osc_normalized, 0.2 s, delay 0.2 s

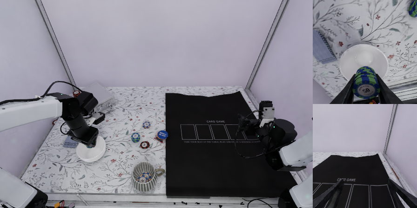R 378 -397 129, 99 7 -14, 6 -100 -2, 95. L 254 298 91, 9 -2 -100, -36 -93 -2, 40. Camera -153 1 680, 74 3 -67, 2 -100 -2

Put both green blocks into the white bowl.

[0.000, 0.000, 0.000, 0.000, 0.000, 0.000, -1.00, -0.003, 0.000, 0.002, 0.000, 0.000, 0.000, 0.39]
